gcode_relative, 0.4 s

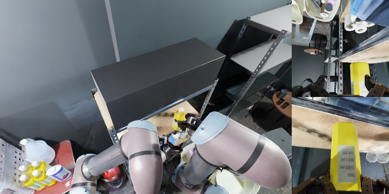R 471 -215 153, 66 66 -36, -70 71 1, 56. L 349 -191 82, 69 -65 -31, 69 73 0, 87. Camera -80 -4 989, 66 1 -75, -1 -100 -2

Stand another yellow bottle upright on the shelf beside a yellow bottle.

T1 G91 G1 X19.4 Y7.5 Z-1.2 A0.1 B-0.3 C-1.4 S15.6
T2 G91 G1 X0.0 Y0.4 Z0.2 A0.1 B0.0 C0.1 S87.4
